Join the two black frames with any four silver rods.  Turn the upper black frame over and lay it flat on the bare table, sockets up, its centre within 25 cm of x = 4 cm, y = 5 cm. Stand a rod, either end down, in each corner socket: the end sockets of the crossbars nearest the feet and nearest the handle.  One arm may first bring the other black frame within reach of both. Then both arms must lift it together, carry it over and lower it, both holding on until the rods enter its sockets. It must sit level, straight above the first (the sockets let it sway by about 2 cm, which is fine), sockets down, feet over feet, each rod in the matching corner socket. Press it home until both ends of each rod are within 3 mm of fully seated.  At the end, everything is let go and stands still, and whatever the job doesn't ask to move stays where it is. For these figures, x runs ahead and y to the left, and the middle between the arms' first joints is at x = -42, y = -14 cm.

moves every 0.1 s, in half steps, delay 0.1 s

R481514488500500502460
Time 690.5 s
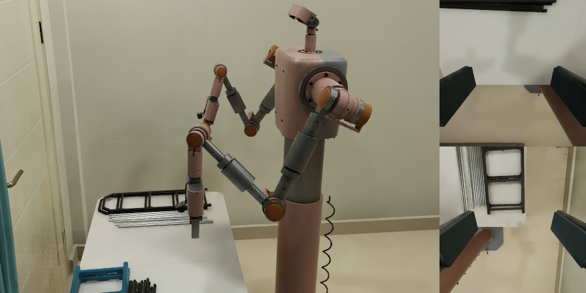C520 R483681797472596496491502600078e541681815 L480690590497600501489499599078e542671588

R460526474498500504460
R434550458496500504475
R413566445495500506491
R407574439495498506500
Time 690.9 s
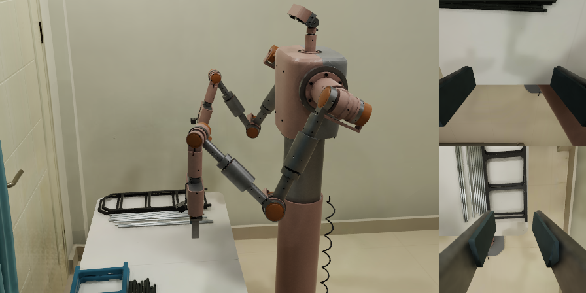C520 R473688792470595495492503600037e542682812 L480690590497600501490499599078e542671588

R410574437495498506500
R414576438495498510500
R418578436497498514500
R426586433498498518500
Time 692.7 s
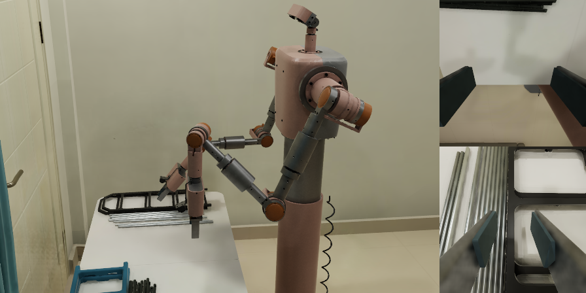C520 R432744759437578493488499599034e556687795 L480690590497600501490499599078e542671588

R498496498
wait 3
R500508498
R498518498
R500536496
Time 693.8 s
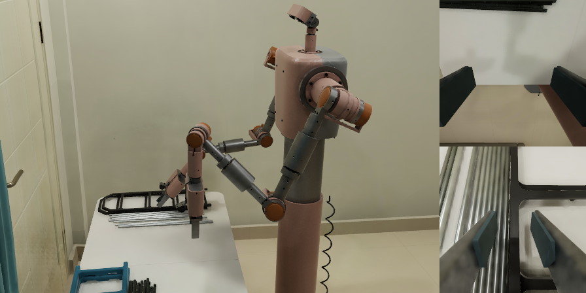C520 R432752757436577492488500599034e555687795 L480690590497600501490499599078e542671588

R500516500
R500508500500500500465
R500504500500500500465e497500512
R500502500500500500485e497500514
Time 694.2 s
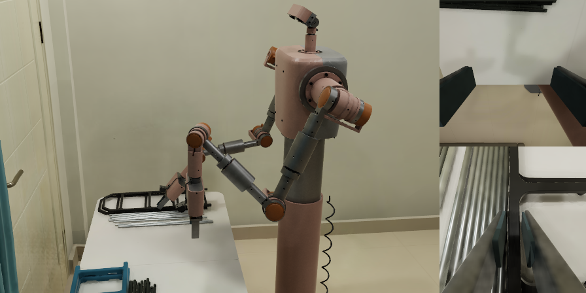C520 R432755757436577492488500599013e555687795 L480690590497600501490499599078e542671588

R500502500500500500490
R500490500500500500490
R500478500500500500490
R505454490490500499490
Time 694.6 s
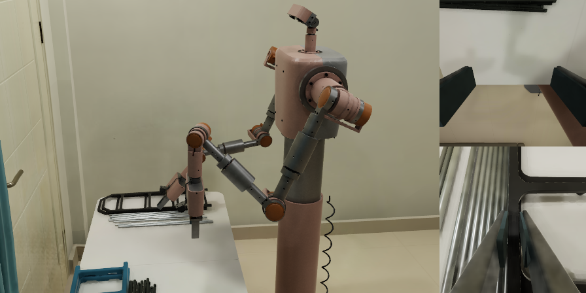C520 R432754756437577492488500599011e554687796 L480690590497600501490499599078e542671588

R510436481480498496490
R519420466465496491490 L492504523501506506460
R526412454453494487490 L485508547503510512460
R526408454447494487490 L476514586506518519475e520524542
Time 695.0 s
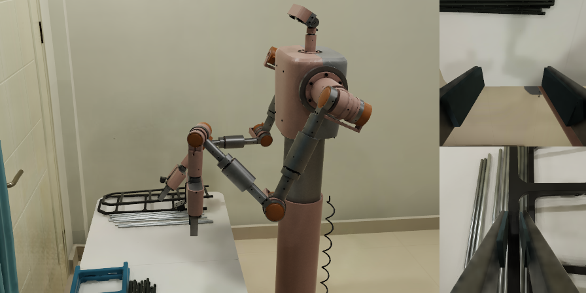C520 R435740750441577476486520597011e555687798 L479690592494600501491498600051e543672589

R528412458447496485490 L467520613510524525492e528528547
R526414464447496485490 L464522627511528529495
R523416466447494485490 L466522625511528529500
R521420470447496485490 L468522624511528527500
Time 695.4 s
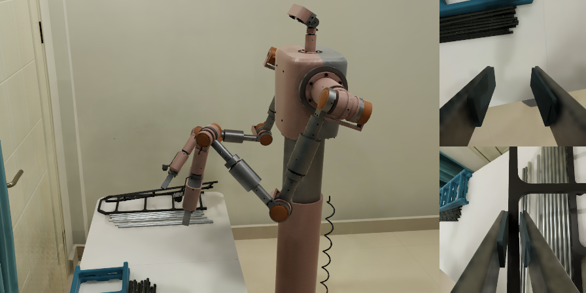C520 R440722740450567445487557581011e556687802 L471694615477597510509492599036e548677597

R521424474447496485490 L468520624511526529500
R518430478447496483490 L472518620513528529500e541520496
R518436480448496481490 L479518617515530530500e542518482
R516440483448496481490 L484518607519530530500
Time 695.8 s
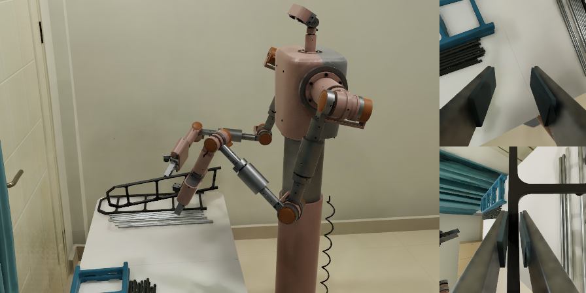C520 R444707736459547422493584554011e556687802 L464697640460588526532487594035e556682600

R513444485448496481490 L486516603521530530500
R511450487448496479490 L491514600523532530500
R511454487448496479490 L493512598525534533500e543510472
R509460489448498477490 L497512592527534531500e536506461
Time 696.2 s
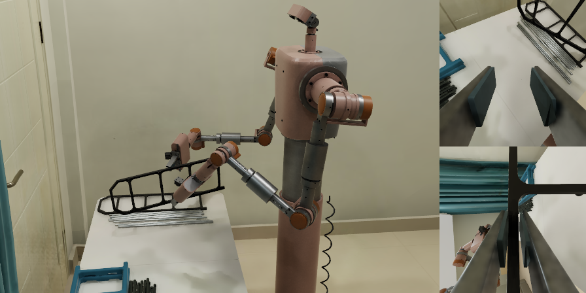C520 R448696733466520408505598519010e555686797 L461699662449570549556484581035e566685598

R509464489448498477490 L502514589529534531500
R509470489448496477490 L502512587531534531500
R509474489448496479490 L502512585531534529500
R509478487448498479490 L497512578526530525500
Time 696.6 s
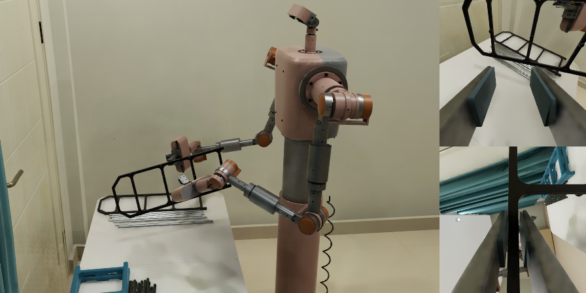C520 R450689730469490406521596483010e554686791 L461700681451544575580487559035e569685591

R509482485448498477490 L491512571522524520500
R507488485460496482490 L489512553513512509500
R505492488471496487490 L487512533
R503496494485498493490e500500500 L492504517
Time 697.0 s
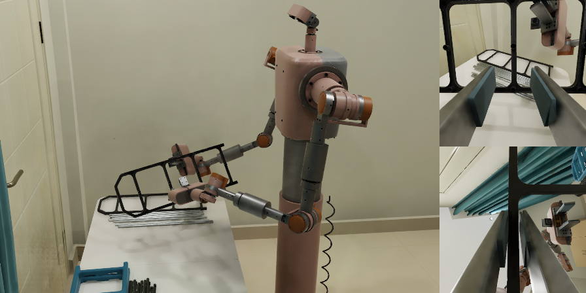C520 R451686728467465412534582454010e553684784 L459703694458529586588490546035e562682588

Re503502508 L497498508
R502500498
R502500500
hold
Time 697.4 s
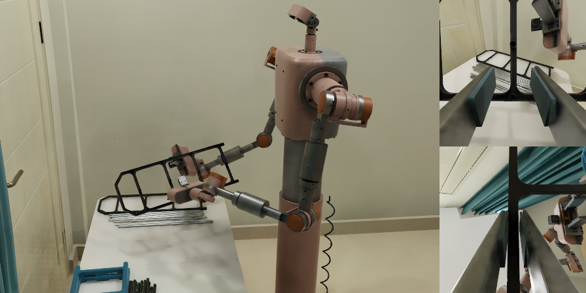C520 R452685726467461414535579450010e552684783 L459703695458529586588490546035e561682589

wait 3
L495502510
L492504519
L484508537498502498500
L477512550
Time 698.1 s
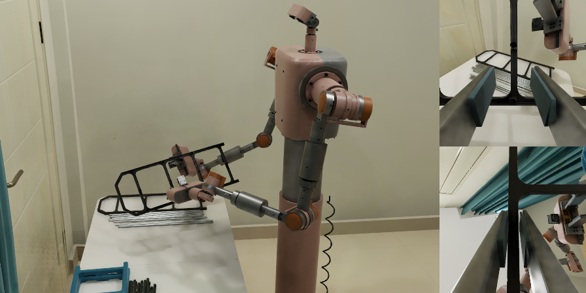C520 R452685726467461414536579450010e552684783 L457704698459529586588490546035e559682592

L477510548500502498500
L482510538
L488506525
L492504517
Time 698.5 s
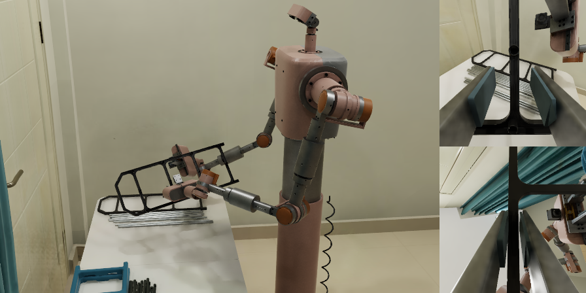C520 R452685726467461414536579450010e552684783 L453706706460530586589489545035e554681598

L497502508500500498465
L500502504500500498465e487492487
L500502502500500500485e488492483
L500500502498500500491
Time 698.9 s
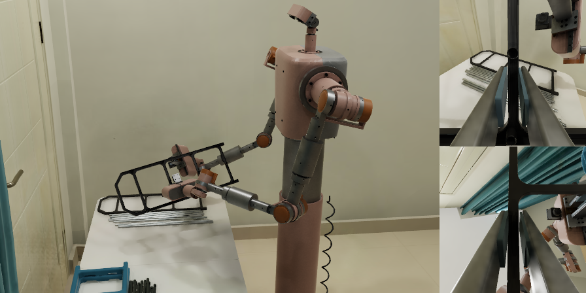C520 R452685727467461414535579450011e552684784 L453707708460530587589489545010e552680599

L500500500500500500491
L502500500500500502491
hold
hold
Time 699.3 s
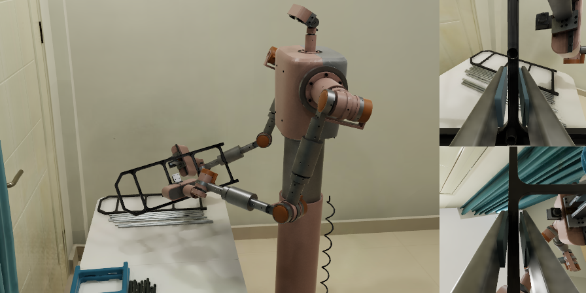C520 R452685727467461414536579450011e552684784 L453707709460530586589489545011e551679598

hold
R498500500500500500524
R500502500500500500524
R497506508500500500512
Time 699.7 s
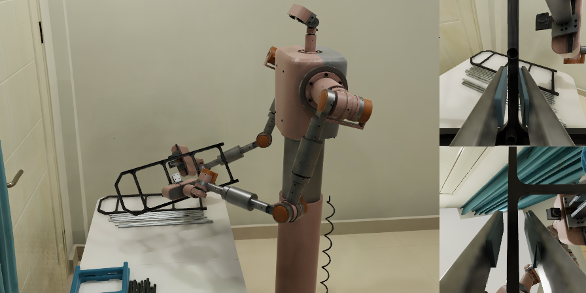C520 R452685727467461414536579450028e552684784 L453706709460530586589489545011e551679598

R495510514
R487526527504500500500 L505490486e498496478
R482542540508500503500 L510480475e503496464
R489552531526496504487e479500556 L522502440489492489491
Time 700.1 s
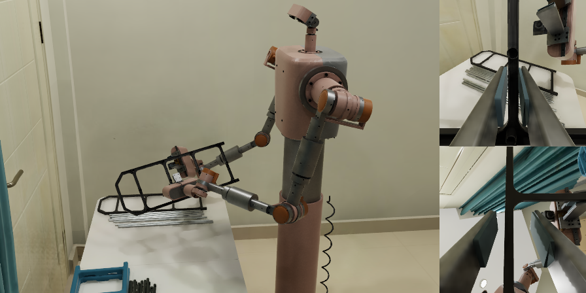C520 R451689730467463413535580452034e550684787 L453705707460530586589489545011e552679596

R499554512544492506487 L530528414482484476491
R506554499555490509495 L536552397473480471491
R509554495557490509500 L538562393471474465491
R511554495559490510500 L539562391469472467491e562522504
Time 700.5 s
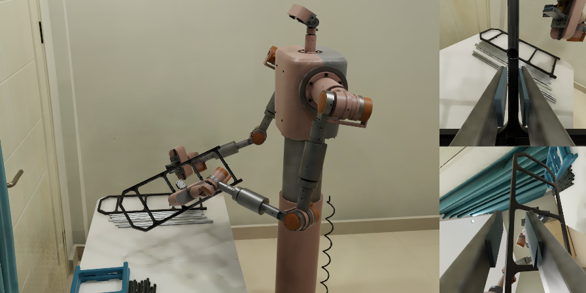C520 R450700732473490404533592481022e548685797 L459712690457549576579479558011e560682589

R511556493559490512500 L540562393471470467491
R509554493557490511500 L538562393473468469491
R509552493557490511500 L540562397475466471491
R509550493559488514500 L542562400476462476491
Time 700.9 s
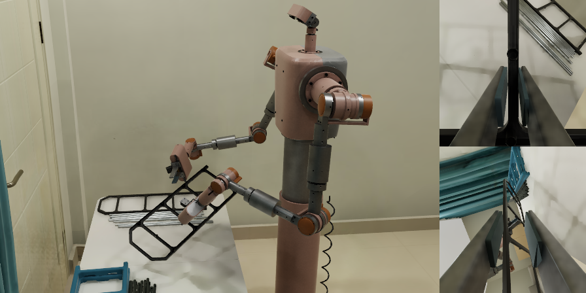C520 R452712731480528406527594523022e549685804 L467725667457573553557477579010e571685590

R509548493559488514500 L542562402476460478491
R507548491557488511500e480494500 L543564404478458480491
R507546489557488513500e475494490 L543564408480458482491
R505542486557486513500 L545564410479458484491
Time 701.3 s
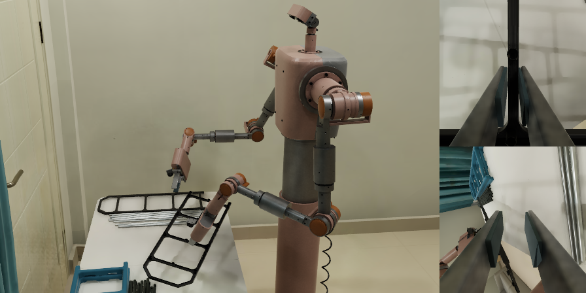C520 R453723731482564425517577561022e546684807 L476738646458587527527484595010e581688594

R508540483557484513500 L543564410477456484491
R507540485555484513500 L537562427481464484491
R508538483555486513500 L530556443485470489491
R508538483557486513500 L517550465491482493491
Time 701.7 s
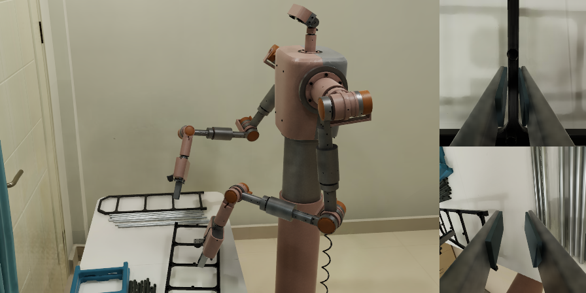C520 R455732729482587455505547588022e539682803 L483750630464593502498497600010e587689600

R506538480557484513500 L510546483496494496491e497498486
R506534482549486511500 L503532494e492498477
R505530486543488508500 L501524494
R503520490529492507500 L500512500500500500521
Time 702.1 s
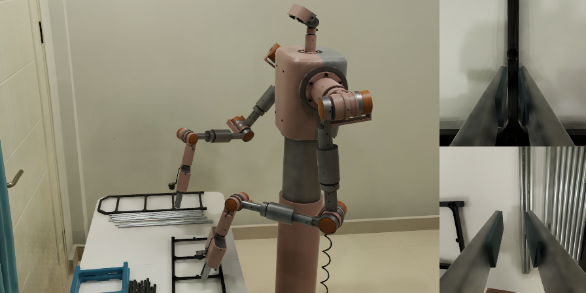C520 R456739726477596488493511599022e532679793 L486759626466594498492499600010e588689600

R503510492518494504500 L500506500500498500521
R502504496508496501500 L500494500500500500510
R500502500 L500486498e494498483
L500456498e492498481
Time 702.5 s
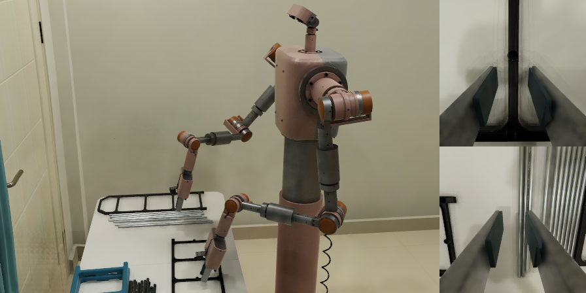C520 R457741724475597497490500599022e530677787 L485759626466594498491499600031e588689599

L500430498
L498414502
Re489494511 L498410502
Re487494511 L498432502
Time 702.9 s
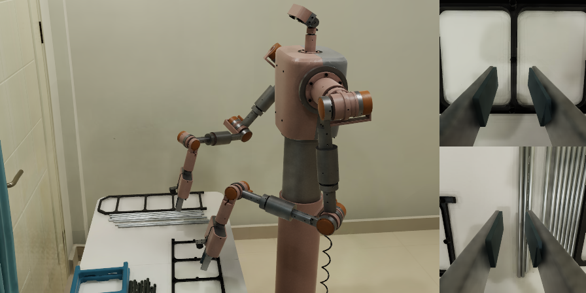C520 R457741724475597497489500599022e530677788 L485745626466594498491499600031e586689597

L498456502
L500482500
L500494500
hold
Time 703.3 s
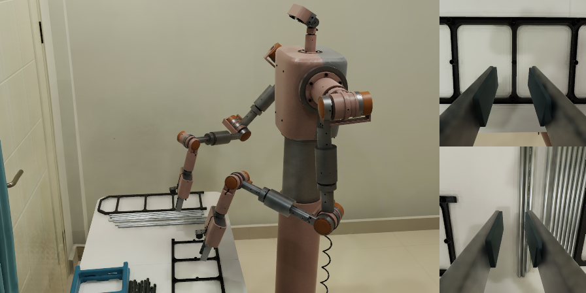C520 R457741724475597497489500599022e528677788 L485737626466594498491499600031e584688597

hold
R500520500
R500540500500502502500
R502564500
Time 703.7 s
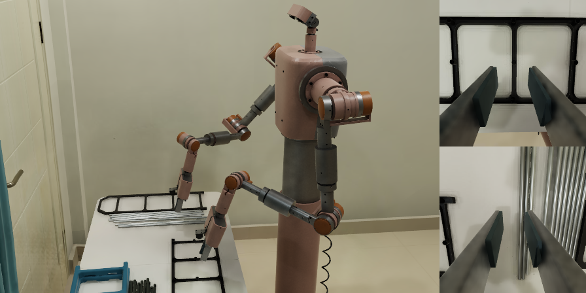C520 R456743724474597497489500599022e529677788 L485737626466594498491499600031e584688597

R504580502
R504566502
R504546500
R502526496
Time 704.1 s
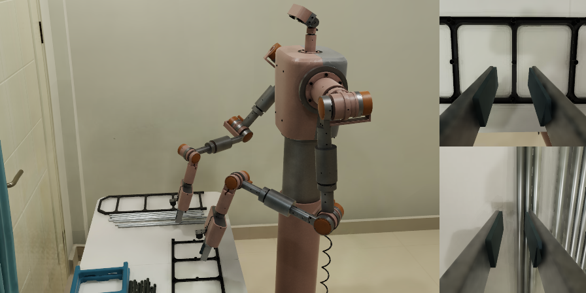C520 R456757725474597498491500600022e531678788 L485737626466594498491499600031e584688597

R503512494
R501504486
R502502478e487492491
R502498476e485490491
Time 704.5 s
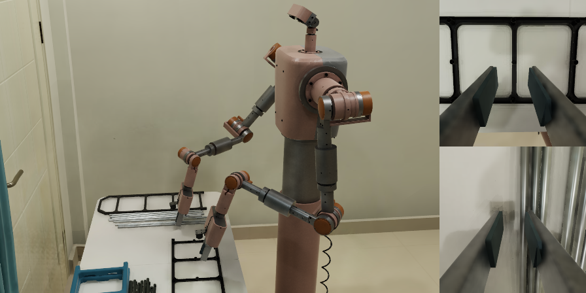C520 R456759724474596498490499600022e530677786 L485737626466594498491499600031e584688597

R502496478
R500484496
R501474514
R498476522
